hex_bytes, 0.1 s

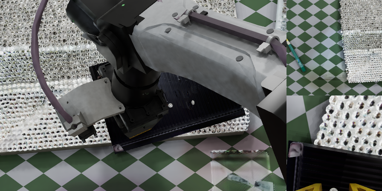R -33 672 242, -14 99 -9, -47 2 88, 21. L -273 399 260, -2 89 46, 100 1 2, 94. Camera 718, -1 93 38, 100 1 0

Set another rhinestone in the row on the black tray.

7FD804802800800800C91800800800800800800000
